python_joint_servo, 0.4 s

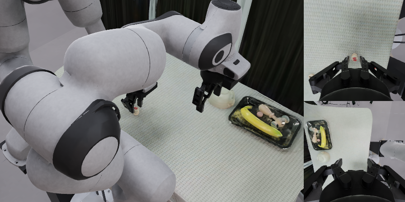R joints 0 -40 -1 -154 -1 114 45, 334 -257 313, 0 -1 -100, -100 -1 0, 85. L joints -18 8 -9 -158 5 166 13, 337 67 46, 0 0 -100, -100 0 0, 38. Camera -274 -567 1021, 51 45 -73, 67 -74 0
right.servo_j([-0.004, -0.693, -0.010, -2.680, -0.019, 1.984, 0.778])
right.gripper.move(0.085)
left.servo_j([-0.318, 0.132, -0.157, -2.766, 0.091, 2.896, 0.226])
left.gripper.move(0.038)

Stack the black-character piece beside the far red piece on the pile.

left.servo_j([-0.299, 0.047, -0.167, -2.755, 0.030, 2.802, 0.296])
left.gripper.move(0.044)
